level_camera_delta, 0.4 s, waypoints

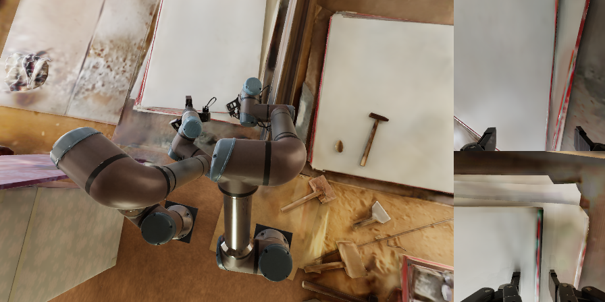R -59 1101 434, -25 97 3, -12 0 -99, 36. L -307 980 411, -31 76 57, -10 57 -81, 88. Camera 1136, -11 98 19, 99 11 0

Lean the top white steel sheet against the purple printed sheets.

R501494501500500500464 L500500500
